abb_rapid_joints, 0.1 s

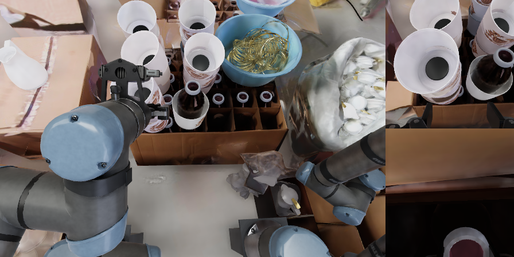R joints -132 -138 -140 8 90 47, 182 -602 201, 0 0 -100, -100 -1 0, 48. L joints -99 -52 -136 -44 94 -5, 347 92 706, 62 -3 -78, -5 -100 0, 69. Camera 75 -9 1151, 42 -4 -90, -4 -100 2
T_ROB_R: MoveAbsJ [-132.2,-137.9,-139.7,7.7,90.3,46.8], vmax, fine, tool0;
T_ROB_R: g_MoveTo 48.1;
T_ROB_L: MoveAbsJ [-98.6,-51.5,-136.2,-44.3,93.9,-4.6], vmax, fine, tool0;
T_ROB_L: g_MoveTo 69.4;

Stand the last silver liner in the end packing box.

T_ROB_R: MoveAbsJ [-132.1,-138.6,-139.5,8.2,90.2,46.9], vmax, fine, tool0;
T_ROB_R: g_MoveTo 8.2;
T_ROB_L: g_MoveTo 70.3;
